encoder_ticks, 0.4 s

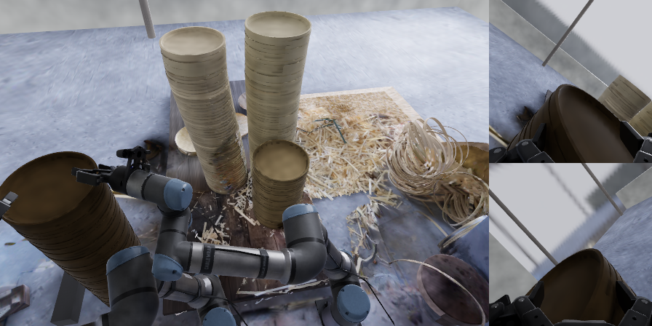R joints -8 -121 -43 -19 69 41, 344 564 722, 48 87 -5, 65 -40 -65, 88. L joints 14 -116 -47 1 -28 -57, 259 737 724, 97 -21 -14, -7 -76 64, 88. Camera -244 202 1320, 67 -11 -74, -16 -99 0
1958,669,1556,1836,2836,2517,88,2211,732,1515,2058,1734,1396,88

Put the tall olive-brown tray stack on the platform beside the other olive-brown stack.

1979,685,1534,1846,2822,2519,87,2229,742,1508,2047,1710,1409,88
